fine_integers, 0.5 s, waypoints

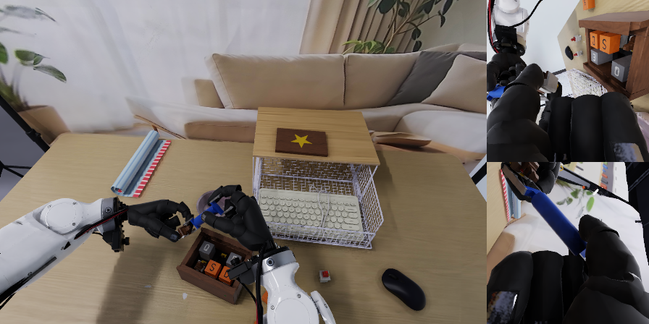R 398 51 284, 19 92 34, -98 16 11, 10, tips 11 -132 203, 14 -146 192, -20 -127 106, -7 -125 94, 13 -116 90. L 395 118 187, -60 -79 12, 69 -58 -43, 18, tips -12 138 205, 4 161 197, -19 130 106, -5 129 94, 12 123 88. Camera 93 -24 719, 70 1 -72, 1 -100 -1
39775,5101,28389,-7731,10813,12817,972,1101,-13185,20272,1370,-14627,19155,-2028,-12735,10626,-659,-12519,9443,1347,-11603,8980,39483,11843,18707,14507,11895,-20549,1829,-1162,13782,20541,394,16051,19733,-1919,13002,10550,-458,12864,9416,1196,12274,8766

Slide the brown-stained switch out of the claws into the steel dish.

39799,5063,28359,-7729,10824,12808,0,1096,-13174,20279,1371,-14618,19148,-2030,-12736,10625,-666,-12528,9438,1347,-11603,8980,39824,12256,18945,17676,14237,-18397,0,-1176,13818,20530,392,16059,19738,-1919,13003,10550,-459,12864,9416,1196,12274,8766
